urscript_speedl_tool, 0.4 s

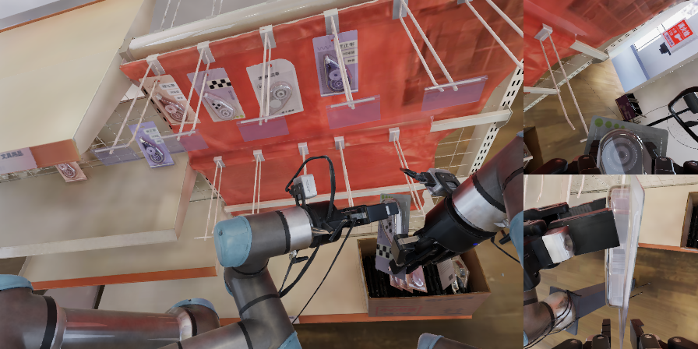R 104 590 200, -50 86 -11, 85 51 10, 22. L 92 560 300, 86 41 29, 50 -77 -39, 45. Camera 1478, -21 78 60, 97 26 0

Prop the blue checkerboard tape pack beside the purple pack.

speedl(in_tool([-0.059, -0.001, -0.061, 0.00, 0.00, 0.00]), a=5) # right
rq_move(178) # right
speedl(in_tool([-0.001, -0.002, 0.000, 0.00, 0.00, 0.00]), a=5) # left
rq_move(178) # left
